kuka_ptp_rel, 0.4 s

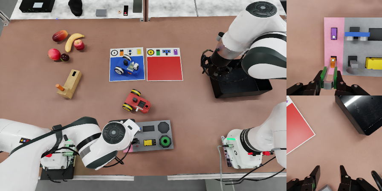R joints 75 -37 -35 -147 -23 115 89, 304 -295 294, 1 0 -100, -54 -84 0, 42. L joints -13 -30 -85 -151 -49 135 -61, -16 126 116, -4 3 -100, 7 -100 -3, 28. Camera -56 18 936, 36 1 -93, 0 -100 -2

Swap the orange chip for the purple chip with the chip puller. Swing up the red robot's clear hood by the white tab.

R: GRIP(41.5)
L: PTP_REL {A1 0.57, A2 0.19, A3 -0.69, A4 0.03, A5 -0.09, A6 0.36, A7 0.04}
L: GRIP(18.4)
